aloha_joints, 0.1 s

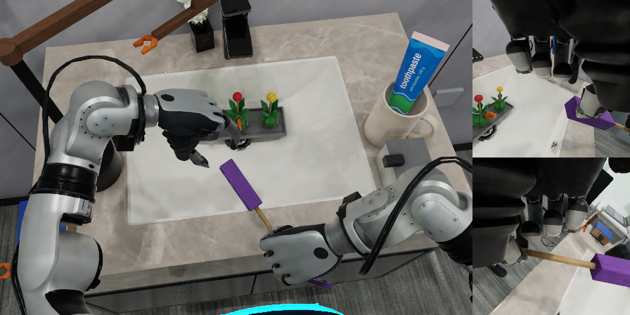R joints -48 -55 26 -22 -63 -76 7, 198 -56 88, 39 8 -92, 50 -86 13, 6, tips -6 -88 145, -9 -110 144, 6 -80 107, 19 -83 99, 33 -86 91. L joints -78 38 -41 49 -9 -48 -64, 329 34 166, -34 -33 -88, 49 -86 13, 37, tips -7 68 148, -10 120 145, 7 78 106, 19 80 98, 33 85 91. Camera 76 30 669, 44 -4 -90, -8 -100 0
[-1.358, 0.669, -0.721, 0.848, -0.155, -0.845, -1.114, 0.45, -0.007, 0.068, 0.148, -0.010, 0.120, 0.145, 0.007, 0.078, 0.106, 0.019, 0.080, 0.098, 0.033, 0.085, 0.091, -0.838, -0.959, 0.452, -0.383, -1.094, -1.328, 0.128, 0.07, -0.006, -0.088, 0.145, -0.009, -0.110, 0.144, 0.006, -0.080, 0.107, 0.019, -0.083, 0.099, 0.033, -0.086, 0.091]

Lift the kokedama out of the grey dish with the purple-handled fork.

[-1.271, 0.717, -0.746, 0.621, -0.089, -0.709, -1.013, 0.49, -0.007, 0.068, 0.148, -0.010, 0.120, 0.145, 0.007, 0.078, 0.106, 0.019, 0.080, 0.098, 0.033, 0.085, 0.091, -0.838, -0.959, 0.452, -0.383, -1.094, -1.328, 0.128, 0.00, -0.006, -0.088, 0.145, -0.009, -0.110, 0.144, 0.006, -0.080, 0.107, 0.019, -0.083, 0.099, 0.033, -0.086, 0.091]
